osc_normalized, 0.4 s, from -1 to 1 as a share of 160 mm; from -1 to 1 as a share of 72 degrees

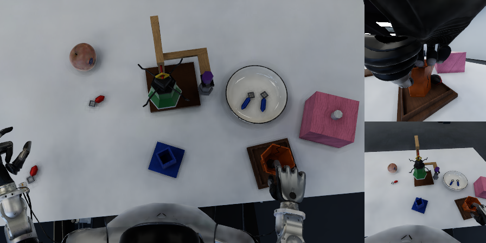R 166 -279 64, 38 15 -91, -90 28 -33, 20, tips -11 -80 135, -11 -112 134, 0 -77 86, 15 -79 83, 27 -83 74. L 236 340 194, 79 -61 -1, 58 75 32, 42, tips -2 70 135, -4 125 132, 6 81 80, 21 84 75, 35 84 71. Camera 69 -38 956, 26 0 -97, -1 -100 0

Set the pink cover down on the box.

[-0.066, -0.026, 0.164, 0.008, -0.002, -0.008, 0.44, 0.000, 0.000, 0.000, 0.000, 0.000, 0.000, 0.000, 0.000, 0.000, 0.000, 0.000, 0.000, 0.000, 0.000, 0.000, 0.000, 0.000, 0.000, 0.000, 0.000, 0.000, 0.10, 0.000, 0.000, 0.000, 0.000, 0.000, 0.000, 0.000, 0.000, 0.000, 0.000, 0.000, 0.000, 0.000, 0.000, 0.000]
